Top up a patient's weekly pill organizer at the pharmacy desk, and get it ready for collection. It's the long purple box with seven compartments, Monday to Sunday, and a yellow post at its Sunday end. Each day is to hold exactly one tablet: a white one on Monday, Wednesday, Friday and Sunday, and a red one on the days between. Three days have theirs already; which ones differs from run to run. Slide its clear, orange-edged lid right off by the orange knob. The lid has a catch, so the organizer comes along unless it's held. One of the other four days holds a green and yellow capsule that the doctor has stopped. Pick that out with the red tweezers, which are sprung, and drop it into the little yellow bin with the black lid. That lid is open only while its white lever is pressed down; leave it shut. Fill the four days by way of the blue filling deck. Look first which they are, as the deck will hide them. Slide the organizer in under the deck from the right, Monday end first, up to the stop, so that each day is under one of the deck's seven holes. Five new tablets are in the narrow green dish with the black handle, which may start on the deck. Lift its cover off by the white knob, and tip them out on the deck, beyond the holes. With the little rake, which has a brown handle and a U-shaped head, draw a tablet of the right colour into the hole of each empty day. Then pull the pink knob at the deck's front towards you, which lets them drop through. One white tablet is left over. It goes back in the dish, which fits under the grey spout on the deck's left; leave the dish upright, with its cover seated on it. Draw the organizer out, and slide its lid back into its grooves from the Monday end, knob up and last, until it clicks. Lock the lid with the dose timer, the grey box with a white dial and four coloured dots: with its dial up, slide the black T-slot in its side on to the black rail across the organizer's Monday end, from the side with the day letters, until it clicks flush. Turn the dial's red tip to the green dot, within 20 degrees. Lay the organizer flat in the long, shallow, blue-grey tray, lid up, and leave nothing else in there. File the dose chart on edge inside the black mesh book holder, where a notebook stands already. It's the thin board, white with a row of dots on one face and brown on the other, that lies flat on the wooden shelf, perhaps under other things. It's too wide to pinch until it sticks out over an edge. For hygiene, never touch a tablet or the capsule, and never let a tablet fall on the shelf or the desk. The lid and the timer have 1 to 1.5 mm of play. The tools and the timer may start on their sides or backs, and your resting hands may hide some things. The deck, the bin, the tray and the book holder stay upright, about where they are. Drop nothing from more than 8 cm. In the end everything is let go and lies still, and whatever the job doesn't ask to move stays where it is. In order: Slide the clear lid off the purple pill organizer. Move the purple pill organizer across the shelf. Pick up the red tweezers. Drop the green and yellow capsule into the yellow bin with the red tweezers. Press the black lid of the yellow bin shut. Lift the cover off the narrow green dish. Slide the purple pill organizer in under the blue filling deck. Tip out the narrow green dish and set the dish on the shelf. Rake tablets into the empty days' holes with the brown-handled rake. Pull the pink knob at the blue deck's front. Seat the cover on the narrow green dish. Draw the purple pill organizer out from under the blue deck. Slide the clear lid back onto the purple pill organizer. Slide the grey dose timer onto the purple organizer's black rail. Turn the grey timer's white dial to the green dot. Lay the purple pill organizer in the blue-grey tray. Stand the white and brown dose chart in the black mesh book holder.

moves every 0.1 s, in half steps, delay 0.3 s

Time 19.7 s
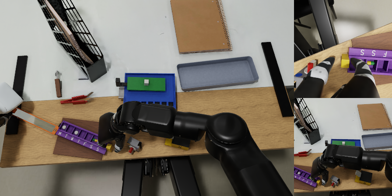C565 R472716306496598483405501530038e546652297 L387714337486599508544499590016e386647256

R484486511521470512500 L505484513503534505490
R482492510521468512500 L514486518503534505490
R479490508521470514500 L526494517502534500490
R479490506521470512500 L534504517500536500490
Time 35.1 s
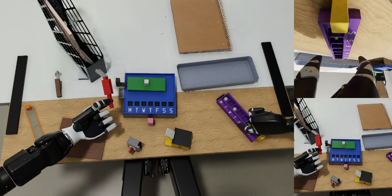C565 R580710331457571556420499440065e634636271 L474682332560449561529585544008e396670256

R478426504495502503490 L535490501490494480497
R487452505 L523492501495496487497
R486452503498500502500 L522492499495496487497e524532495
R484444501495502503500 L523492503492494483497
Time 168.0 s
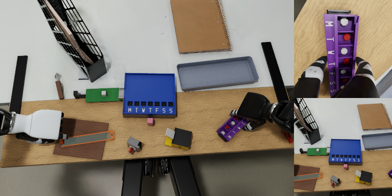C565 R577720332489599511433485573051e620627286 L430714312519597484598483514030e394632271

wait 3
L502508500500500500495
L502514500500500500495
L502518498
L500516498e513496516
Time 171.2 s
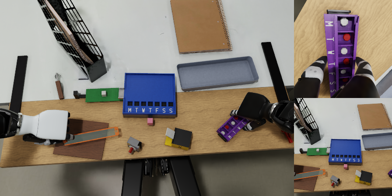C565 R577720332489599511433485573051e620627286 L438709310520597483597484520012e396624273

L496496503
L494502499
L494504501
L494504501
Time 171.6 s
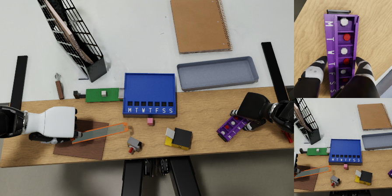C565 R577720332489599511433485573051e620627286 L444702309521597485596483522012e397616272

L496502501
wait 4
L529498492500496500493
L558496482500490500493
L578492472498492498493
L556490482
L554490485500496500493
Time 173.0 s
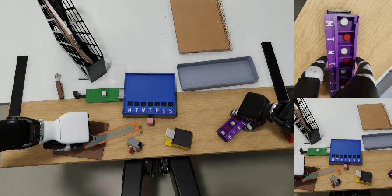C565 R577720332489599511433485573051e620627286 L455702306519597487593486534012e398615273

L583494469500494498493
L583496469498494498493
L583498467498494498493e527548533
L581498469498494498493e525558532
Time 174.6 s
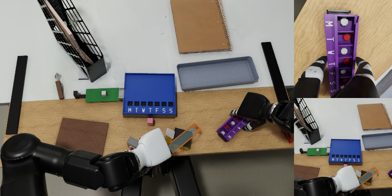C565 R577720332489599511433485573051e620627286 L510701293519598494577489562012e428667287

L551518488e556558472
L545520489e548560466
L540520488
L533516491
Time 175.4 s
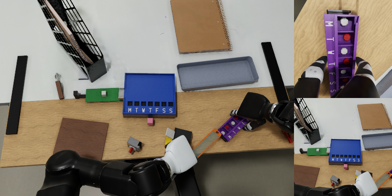C565 R577720332489599511433485573051e620627286 L527707291521598494575488565012e448684281

L508514500
L508512498e509524476
L506508499e511524475
L507504494
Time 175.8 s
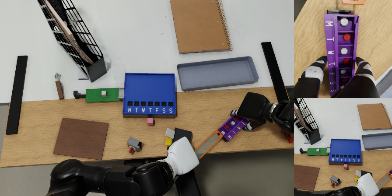C565 R577720332489599511433485573051e620627286 L528710291521597493574489566012e450690276

L506500499
L504498501
L504498501
L504498501
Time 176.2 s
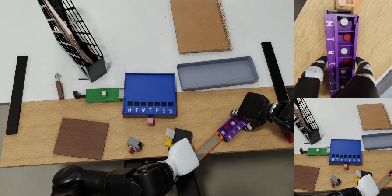C565 R577720332489599511433485573051e620627286 L529712290521597493575489566012e451692273

hold
hold
hold
L507502507
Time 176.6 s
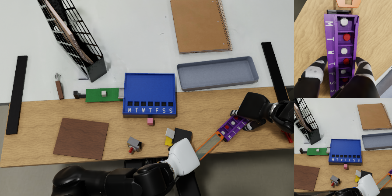C565 R577720332489599511433485573051e620627286 L529712290521597493575488566012e451693273

L515504513498500502493
L511512512
L506518507
L508514509
L512508510502500500493
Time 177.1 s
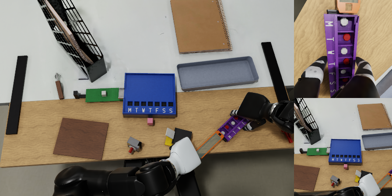C565 R577720332489599511433485573051e620627286 L530713292520598492574490566012e452693273

L511502506e509504496
L511500506
L512502508
L512502508
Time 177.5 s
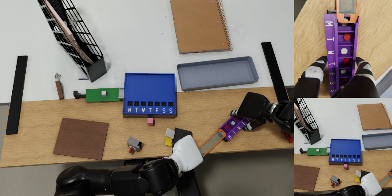C565 R577720332489599511433485573051e620627286 L532715294521598493574489566012e453693273

L510502508502500498493
L510502510
L510500510
L507500507
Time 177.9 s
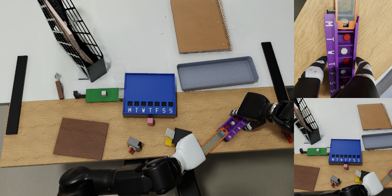C565 R577720332489599511433485573051e620627286 L534715295521597494574488566012e455693273

L505498503
hold
hold
hold
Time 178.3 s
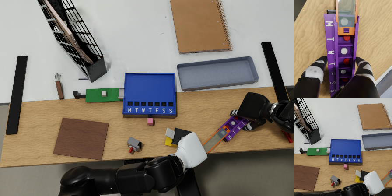C565 R577720332489599511433485573051e620627286 L535716296522597494574487566012e456693273

L517498515
L534500528
L545498538
L547496539
L550496543
L552494546
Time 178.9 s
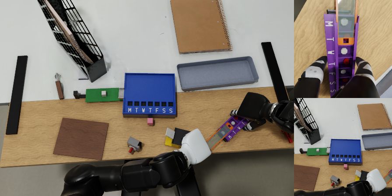C565 R577720332489599511433485573051e620627286 L539716300522597494574487566012e459691275

R498502498 L555494550
R495502497 L555494548
R495502495 L535494532
R495502495 L530494527
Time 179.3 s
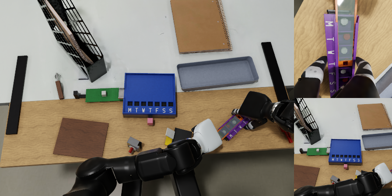C565 R578720333490599512434485573051e621627286 L549716308522597494574488566012e468687278

R497502496 L530496527
L530496527
L524498519
L519498514e515476513
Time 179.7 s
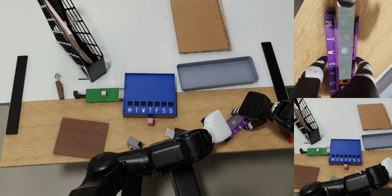C565 R578720333490599512434485573051e620627286 L556716315522597494574487566012e475683281

L515498513e511476514
L513498514
L508498509
L509498506
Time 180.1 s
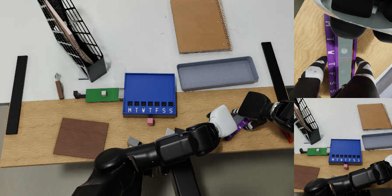C565 R578720333490599512434485573051e620627286 L560716318522597494574487566011e479679282

L512498510
L513498512
L510500508
L505500503e500488508
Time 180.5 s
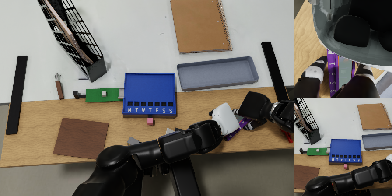C565 R578720333490599511434485573051e620627286 L562716320522597494574487566011e481677283

Le498490509
hold
hold
hold
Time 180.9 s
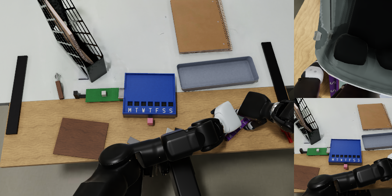C565 R578720333490599511434485573051e620627286 L563716321522597494574488566011e483676284

hold
L500500502502500498524
L500500502500500498524
L500500502500500500513
R501500504 L496502501500500502505
R501500504
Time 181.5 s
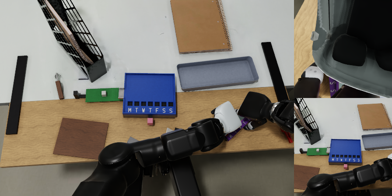C565 R578720333490599511434485573051e620627286 L563715321522597494574487565018e482675284

R503500504
R501500504
R501500504 L494470501
L490440502
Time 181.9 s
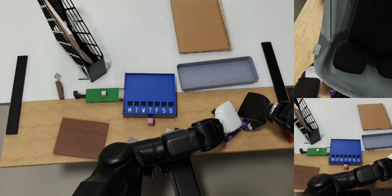C565 R578720332490599511433485573051e620627286 L563716321523597494575487565025e482675285

L495444507
L481446508512508500537
L467442499517514503537
L465444499517514505518
L453464497524518505505
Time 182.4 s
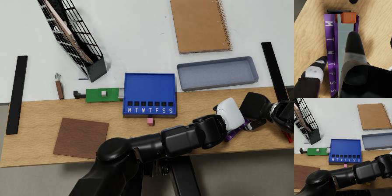C565 R577720332490599511433485573051e620627286 L563707321522597495576486564034e481672287

L439480490530522506500
R504500509500498500490 L424494487530524508500e411496514
R506500519500496500490 L421506485528524508500e408496509
R510500527 L420506488528524508500
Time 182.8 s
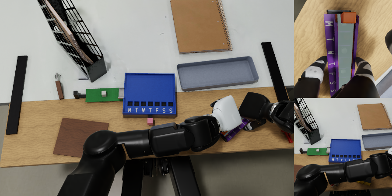C565 R577720332490599511433485573051e620627286 L556697319520598507582479553058e472669291

R514500528502498498490 L420508486528524508500
R518500527 L420508486528524508500
R520500529504498497490 L419510484528524508500
R522502528 L419508484528524508500
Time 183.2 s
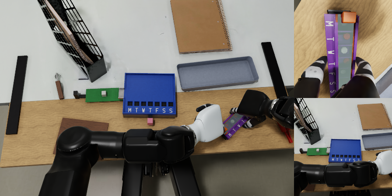C565 R577720335488599509431485571051e619628287 L542696317518595524591474533058e455668292

R522502526502498498490 L419510482526522509500
R518502519 L419510482526522509500
R515502511 L418510480527522511500e408468478
R513502503 L416512480527522511500e409462474
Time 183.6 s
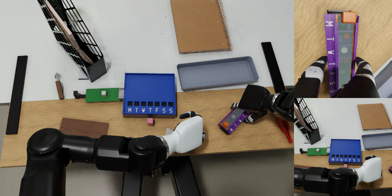C565 R579720339487599509430484569050e617629288 L529696314520589541596473511058e438667290

R513502502 L417508482527524511500
R513502502 L418504486526522509500
R511502502 L418506486526520509500
R509502502 L415510485524520509500
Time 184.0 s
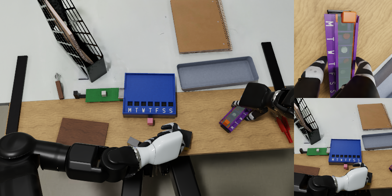C565 R579720341487599509429484569050e617630289 L515697310524580555597478488058e422662286

R507500503 L415512485524520509500
R507500503 L422522487524518509500
R507500503 L432532487520514508500
R504502501 L445536489514510507500
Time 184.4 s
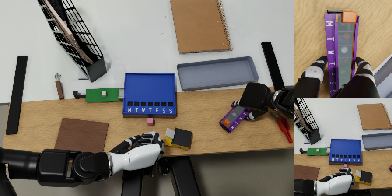C565 R579720341487599510429484569050e617630289 L502696307532567567594487468058e406657278

L466536495505506505500
L484536499502504502500
L494530501
L496528499500502502500
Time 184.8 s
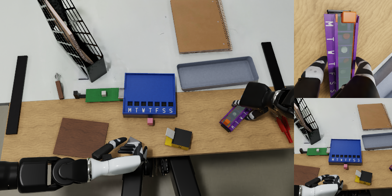C565 R580720341488599510429484569050e617630289 L491700305538558572590496456058e398655270

L500522498
L502520498
L501520496500504500500
L501520496502504502500
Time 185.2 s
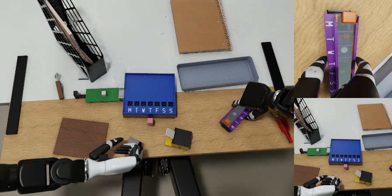C565 R580720341488599511429484569050e617630289 L489705306537557573590498455058e397656268

L502516498e500520488
L503508495e500516488
L501506496
L499506496
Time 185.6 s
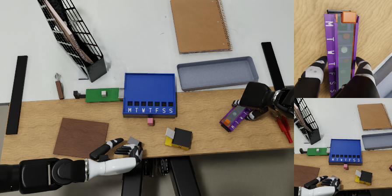C565 R580720341488599511429484569050e617630289 L489708306538557573589499454058e398658268

L502504498
hold
hold
hold
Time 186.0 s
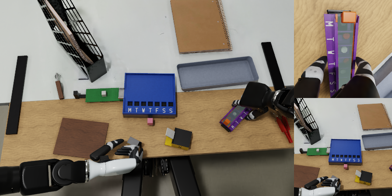C565 R580720341488599511429484569050e617630289 L489708306538557573589499454058e397660266

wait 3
L501512504
L504520507
L504522507
L505510503
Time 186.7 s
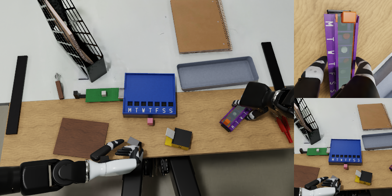C565 R580720341488599511429484569050e617630289 L489709306538557573589500454058e398660266

R502502498 L504510501
R502504498 L505510503
L505512503e504520491
L505512503e504522491
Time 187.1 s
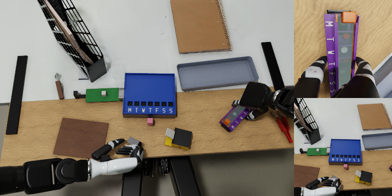C565 R580720341488599511429484569050e617630289 L489713308538557573589500454058e399663267

R502504498 L503516504
R502504498 L502512502
L502504502500500498493
R502504500 L502498502500500498493
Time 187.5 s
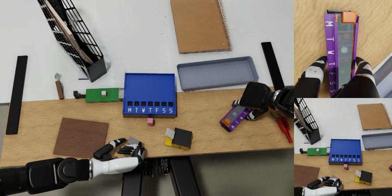C565 R580720341488599511429484569050e617630289 L490715308538557573589500454058e400665266

L502498500500500498487
R502504498 L502496500500500498487
R502504498 L502496500500500498487
R502504498 L502498500500500500487
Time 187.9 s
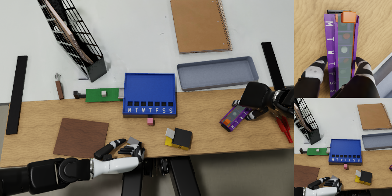C565 R580720341488599511429484569050e617630289 L490716309538557573589500454054e400666266

R502504498 L500498500500500500487
R504504497 L500498500500500500493
R504504497 L498500500500500500493
R502504498 L498500502500500500493
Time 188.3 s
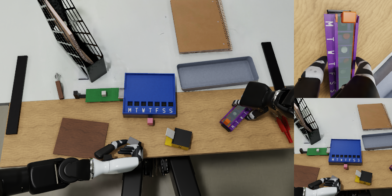C565 R580720341488599511429484569050e617630289 L490716309538557573589500454041e400666266

hold
R502504498
R502504498
R502504498
R504504497
R502504498
R502504498
R502504498
R502504498
R504504497
R502504498
R502504498
R504502497 L500484500489492498490
R503500495 L499466504478484494490
R503500495 L501468504474482493490
R501502496 L498476511476480493490
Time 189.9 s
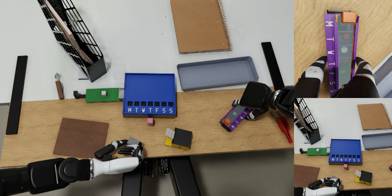C565 R580720341488599511429484569050e617630289 L491716308538558572589498455041e400666266

R501502496 L500486508474480495490
R501502496 L501488506473480495490
R501502496 L503486505474480493490
R501502496 L503486505474480493490
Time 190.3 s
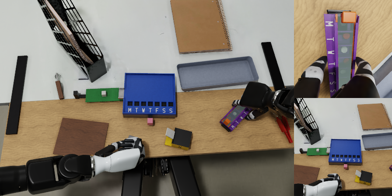C565 R580720341488599511429484569050e617630289 L491712308533571563594484469041e400664267

R501502496 L501490506472480493490
R501502496 L502490508474480493490
R501502496 L504492507474480493490
R501502496 L505494505472482493490
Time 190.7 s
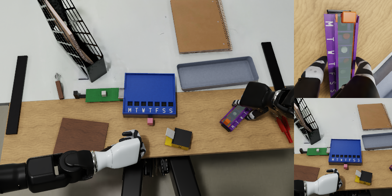C565 R580720341488599511429484569050e617630289 L490711309527582550596475489041e400663268

R501502496 L503496505473482495490
R501502496 L502496510474480495490
R501502496 L502496510474480493490
R501502496 L504496507474480493490
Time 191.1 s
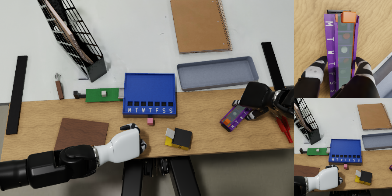C565 R580720341488599511429484569050e617630289 L490711310526590535595469509041e401663269

R501502496 L502498508474480493490
R501502496 L502496510472480493490
R501502496 L502498510472480493490
R501502496 L502496512474480493490
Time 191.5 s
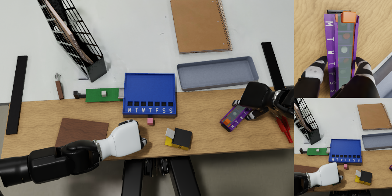C565 R580720341488599511429484569050e617630289 L490711310527595519590469529041e402663271

R501502496e495492503 L502498510474480493490
R501502496e493492506 L502498510472480493490
L502502508472478493490
R499502496 L500504510474478493490
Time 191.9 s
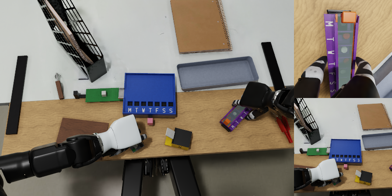C565 R580720341488599511429483569050e617630289 L491711310531595501583473548041e404663272

R499502496 L501510506472480493490
R501502496 L501516506470480494490
R501502496 L501522506470480494490
R501502496 L501524504472480493490e513526495
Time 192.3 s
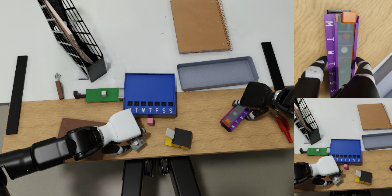C565 R580720342488599511429483569050e616629289 L491712311537592487573480565041e405664273

R501502496 L500524502474482495490e513528493
R501502496 L502522500478484494490
R501502496 L502518500483488495490
R501502496 L502518498489494498490
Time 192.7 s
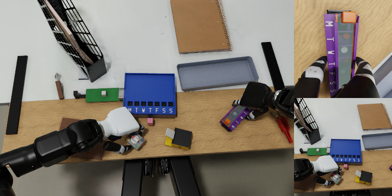C565 R580720342488599511429483569050e616629289 L491715313544586474562492578041e407667273

R501502496 L500518500
R501502496 L502518498
R501502496 L502512498
R501502496 L503506495500502500526
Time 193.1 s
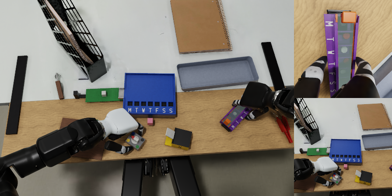C565 R580720342488599511429483569050e616629289 L491718313548582469556498583041e409670272

R501502496 L503502495500502500526
R501502496 L503502495500502500513
R501502496 L502502498
R501502496 L502502498
